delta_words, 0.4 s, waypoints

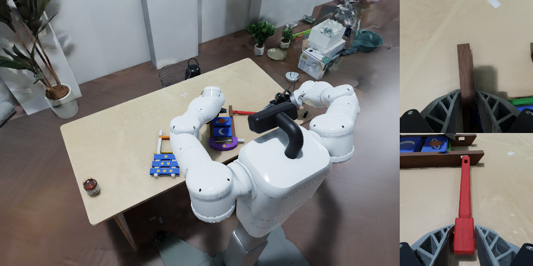R 343 1079 990, -79 62 5, 6 0 100, 22. L 58 1073 970, 2 89 45, 100 1 -7, 16. Camera 1099, 0 78 62, 100 0 0

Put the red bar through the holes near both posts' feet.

R left 10 up 7 away 8 ccw 3 tipright 1 close 22 L right 6 near 1 cw 1 close 16
